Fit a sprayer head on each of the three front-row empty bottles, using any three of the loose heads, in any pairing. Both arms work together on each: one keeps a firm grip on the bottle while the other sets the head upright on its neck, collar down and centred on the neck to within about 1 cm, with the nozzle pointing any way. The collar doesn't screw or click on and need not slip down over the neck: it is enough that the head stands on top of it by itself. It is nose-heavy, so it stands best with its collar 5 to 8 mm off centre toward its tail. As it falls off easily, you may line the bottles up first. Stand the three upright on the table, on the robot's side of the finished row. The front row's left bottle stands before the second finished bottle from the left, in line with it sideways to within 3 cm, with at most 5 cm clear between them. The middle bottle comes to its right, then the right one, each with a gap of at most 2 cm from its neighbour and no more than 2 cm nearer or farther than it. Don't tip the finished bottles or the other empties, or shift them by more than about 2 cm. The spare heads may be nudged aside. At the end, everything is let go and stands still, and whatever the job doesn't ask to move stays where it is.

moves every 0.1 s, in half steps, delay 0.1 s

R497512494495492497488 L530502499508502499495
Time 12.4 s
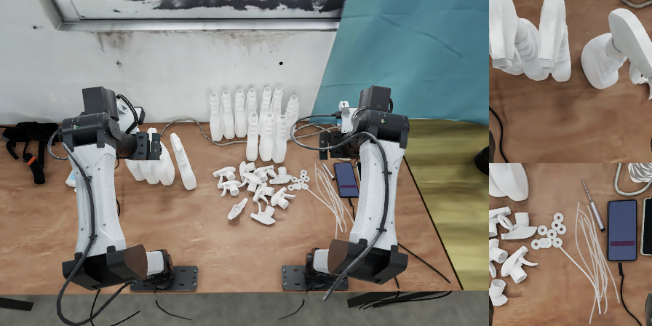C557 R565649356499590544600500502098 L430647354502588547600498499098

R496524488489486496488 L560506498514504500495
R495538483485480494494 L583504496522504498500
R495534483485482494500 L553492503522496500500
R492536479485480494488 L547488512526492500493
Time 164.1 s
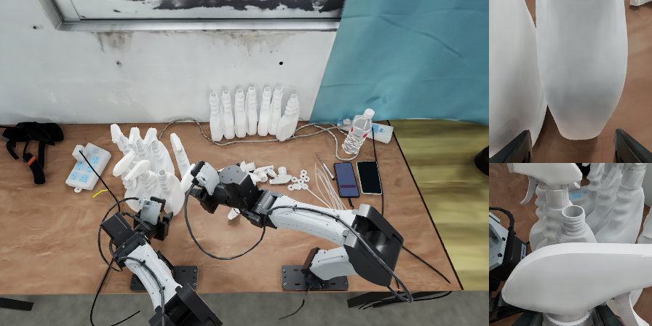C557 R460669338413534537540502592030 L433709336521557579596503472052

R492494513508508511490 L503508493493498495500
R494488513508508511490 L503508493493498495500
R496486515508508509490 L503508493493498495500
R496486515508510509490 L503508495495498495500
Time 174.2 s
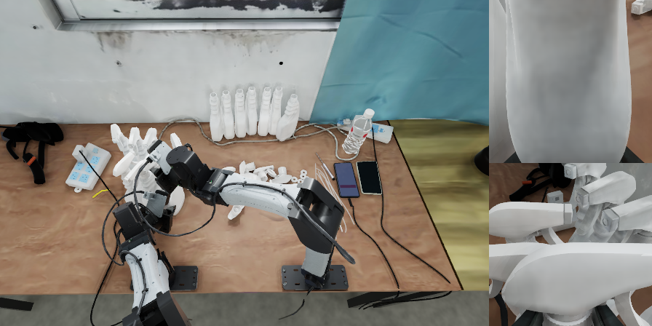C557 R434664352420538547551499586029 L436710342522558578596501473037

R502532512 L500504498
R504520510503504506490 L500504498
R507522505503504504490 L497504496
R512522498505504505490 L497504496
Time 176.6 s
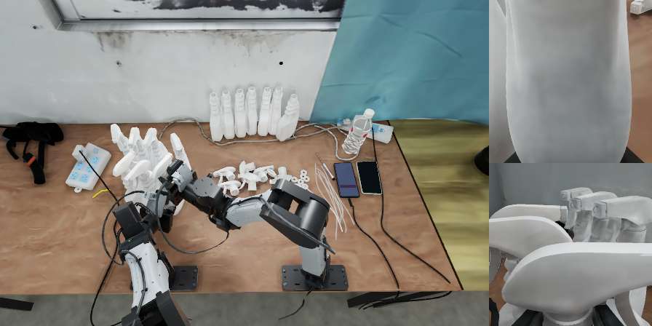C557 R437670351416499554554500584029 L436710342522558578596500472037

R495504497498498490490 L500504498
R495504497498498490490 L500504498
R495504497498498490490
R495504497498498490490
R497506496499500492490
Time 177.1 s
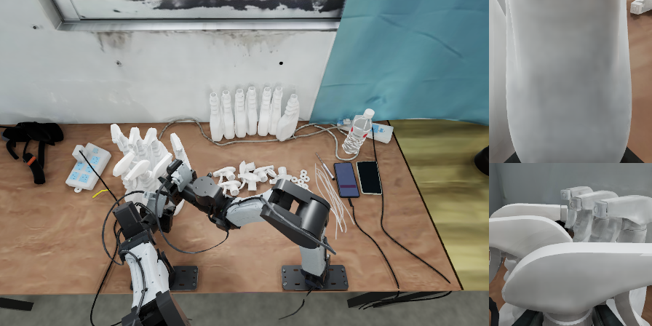C557 R437670351416500554554500584029 L436710342522558578596500472037

R497504496499500494490
R497504496499498494490
R497504496499498494490
R497506496499498494490
R497504496499498494490
R498504498499500494490
R498506498499500494490
R497506496499498494490
R497504496499498494490
R497504496499498494490
R498504498499500494490
R498504498499500494490
R498504498499498494490
R497504496499498494490
R497506496499498494490
R498502498499500494514
R498498498499500494500
R498496498499500494512
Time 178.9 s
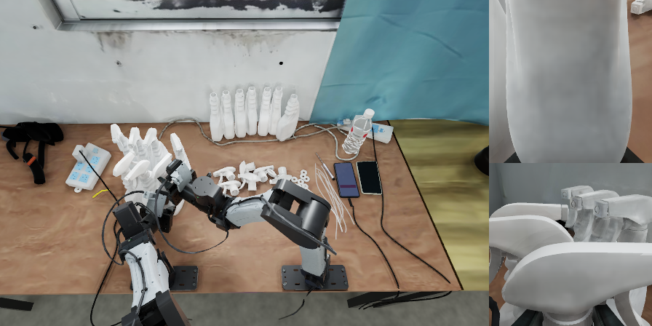C557 R437671350416501554554500584036 L436710342522559578596500473037

R498486498
R511482490
R525476482
R548470470 L500500498500500502506
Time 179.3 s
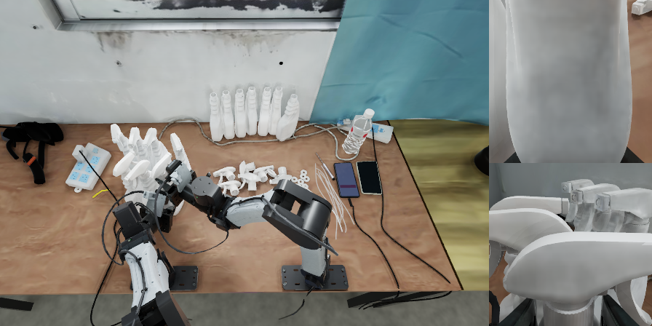C557 R438671350416503553553500585042 L436710342522559578596499473037

R565470463
R575472461502500498500 L500498498500500502514
R579474462499500496500
R562480473 L502494500
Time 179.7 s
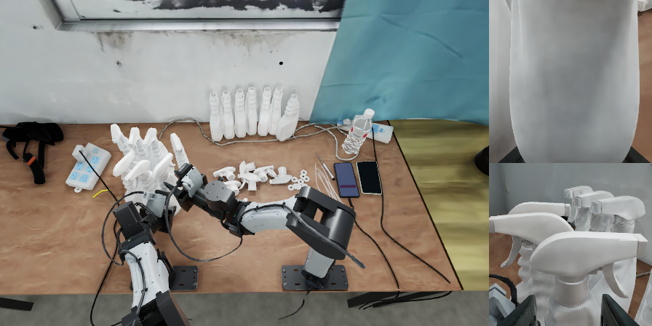C557 R448667344415503553553499585042 L436712341521561576597498475045

R563484479494504489500 L504480510511506502500
R570494484489506484500 L503472516517508503500
R573500486487506480500 L503468520519510503500
R581504488484508478500 L503460516519510505500
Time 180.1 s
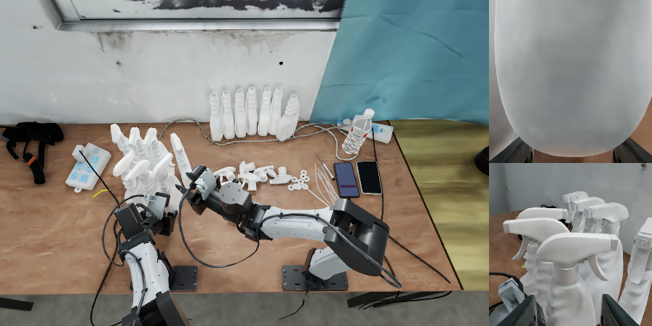C557 R456662339415505553553499585042 L435714339520565573597496478049

R584514492481510473500 L504454510521510505500
R582524494479510471500 L501448508521510505500
R557530499484508476500 L503434508523512506500
R529536503487506482500 L507422505523516504500
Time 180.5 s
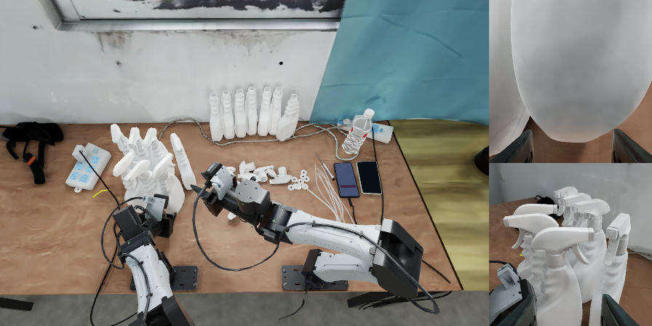C557 R468656336417512554555500584042 L435714337518566573598495480049

R511534506490504488500 L509412505523518504500
R507520507493504493500 L511414506521518505500
R508510509495504497500 L515422508521520505500
R506506509 L518438509521518505500
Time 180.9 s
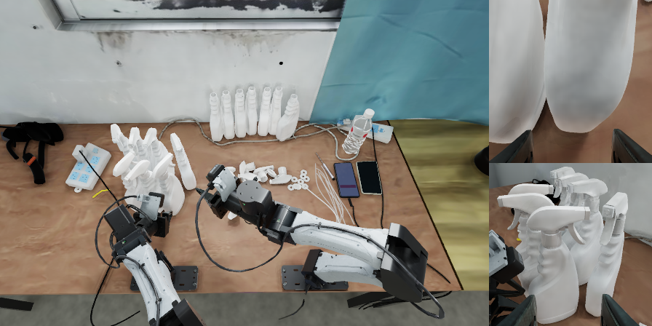C557 R471660335419521554555499583042 L433707335517566573598496481049

R506504509 L514442512523516504500
R506502509 L513442514523516504500
R506502509 L509436517525516506500
R506502509 L507434519525516506500
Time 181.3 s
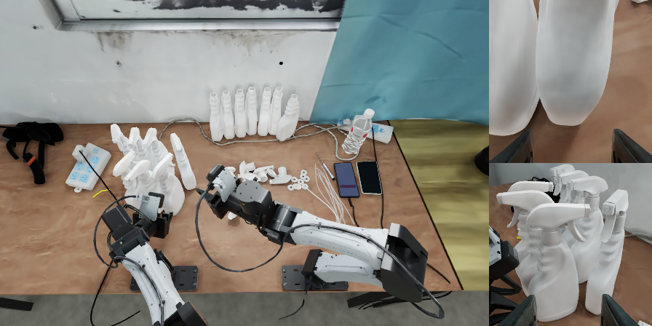C557 R471660335419521554555499583042 L434705333518567572598494480049

R506502509 L507436517525516506500
R503502508 L509438517525516506500
R503500506 L509444519525516506500
R503500506 L510450521525516506500
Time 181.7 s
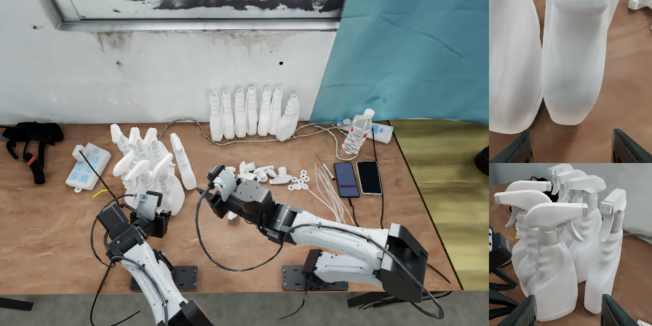C557 R472661336419522555556500583042 L434701332518567572598494480049

R503500506 L508454521525514506500
R503500506 L506454523526514508500
R503500506 L504452524526514508500
R503500506 L504452524526514508500
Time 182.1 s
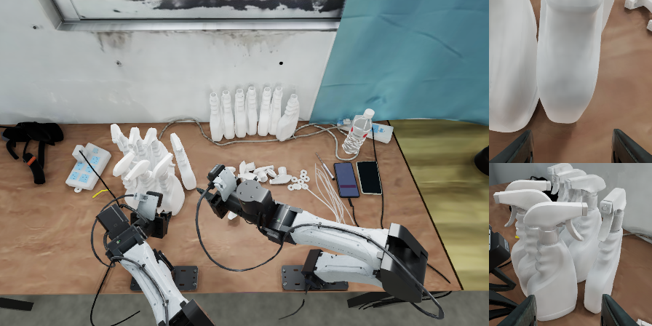C557 R472661336419522555556500583042 L435701332519567572598493480049

R501500504 L504452526526514508500
R501500504 L504454526526514508500
R501500504 L504454526526514508500
R501500504 L504454526526514508500
R501500504 L504454526526514508500
R501500504 L504454526526514508500
R503498504 L504454526526514508500
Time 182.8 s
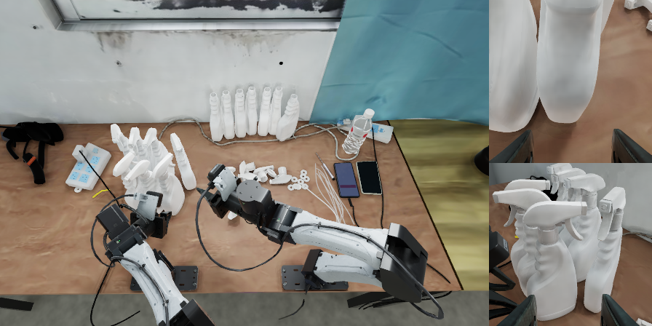C557 R472661336419522555556500583042 L435700332519567572598494479049

R503496504 L504458524524512508500
L503468518519510507500
L502478512515506504500
L504484510511506502500
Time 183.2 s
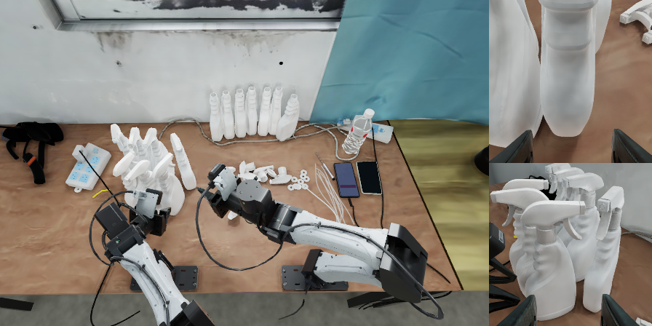C557 R472661337420522555557500582042 L435697334520562575597498476049

L503486508509504503500
L501486508509504503500
R500496500 L501488506508502501500
R500496500 L501488506508502501500
R500496500 L503488506508504501500
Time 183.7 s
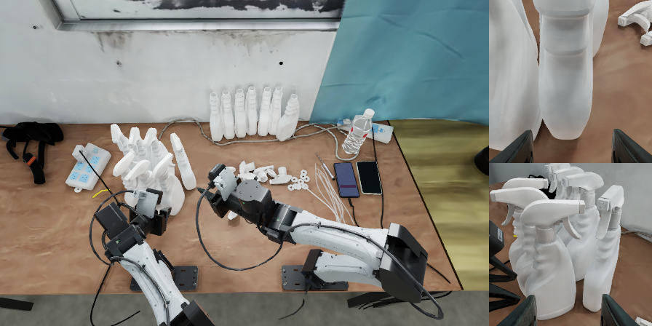C557 R472661337420523555557500582042 L435696334521562576597498475049

R500496500 L501488506508504501500
R500496500 L501488506507502503500
R500496500 L501490506506502501500
R500496500 L501490506506502501500
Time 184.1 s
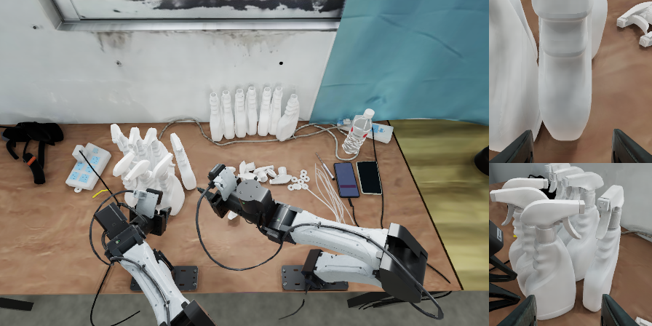C557 R472661337420523555557500582042 L435696334521561576597498474049

R500496500 L499490506506502501500
R500496500 L501490506506502501500
R500496500 L501490506506502501500
R500496500 L501490506506502501500
R500496500 L501490506506502501500
R500496500 L501490506506502501500
R500496500 L501490506506502501500
R500496500 L501490506506502501500
R500496500 L501490506506502501500
L501492504
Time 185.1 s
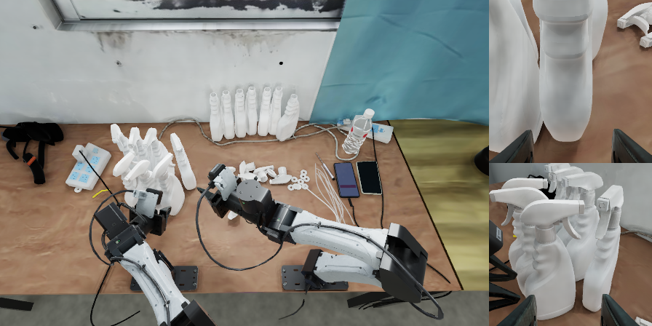C557 R472661337420523555557500582042 L435696334521561577597499474049

done
